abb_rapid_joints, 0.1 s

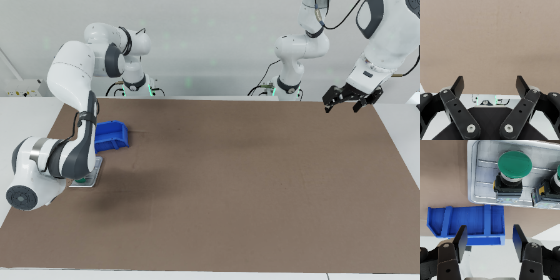R joints -2 53 -4 -51 -7 61 -15, 568 -501 99, -70 -10 -71, 15 -99 0, 56. L joints -3 -4 -6 -98 0 88 -4, 508 399 334, -12 1 -99, 1 -100 -2, 87. Camera 1034 -24 881, -60 1 -80, 0 100 1
T_ROB_R: MoveAbsJ [-2.3,52.8,-4.4,-50.6,-7.3,60.5,-14.7], vmax, fine, tool0;
T_ROB_R: g_MoveTo 55.9;
T_ROB_L: MoveAbsJ [-3.5,-4.1,-5.5,-97.6,0.1,87.6,-4.1], vmax, fine, tool0;
T_ROB_L: g_MoveTo 87.0;

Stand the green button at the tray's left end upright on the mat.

T_ROB_R: MoveAbsJ [-2.9,47.1,-4.3,-60.4,-7.2,67.0,-14.7], vmax, fine, tool0;
T_ROB_R: g_MoveTo 56.4;
